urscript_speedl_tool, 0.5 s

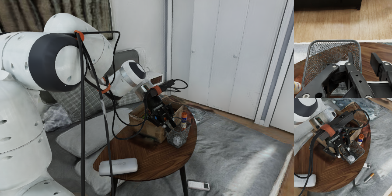R 82 465 614, 54 69 -48, -71 7 -70, 35. Camera 586, -2 46 89, 100 5 0

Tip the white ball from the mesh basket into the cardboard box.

speedl(in_tool([-0.003, 0.000, 0.005, 0.00, 0.00, 0.01]), a=5)
rq_move(162)
